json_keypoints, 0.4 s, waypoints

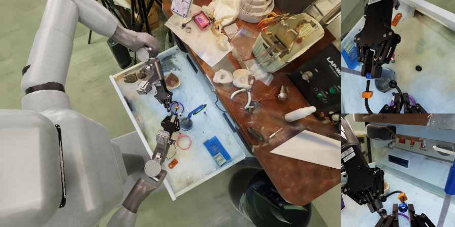R 327 123 128, 63 77 -13, 77 -63 0, 15. L 311 184 101, 0 -79 -62, -78 39 -49, 5. Camera 244 -56 924, 8 23 -97, 94 -34 0
{"right": {"points": [251.6, 30.6, 143.6, 313.3, 133.9, 128.2, 340.7, 111.6, 128.4]}, "left": {"points": [311.7, 278.9, 174.8, 301.5, 189.2, 94.7, 321.2, 179.5, 107.0]}}

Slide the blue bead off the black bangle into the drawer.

{"right": {"points": [239.1, 5.8, 160.0, 283.7, 97.3, 95.6, 301.2, 87.7, 97.2]}, "left": {"points": [311.5, 278.9, 174.7, 303.4, 188.2, 95.9, 319.1, 180.5, 105.7]}}
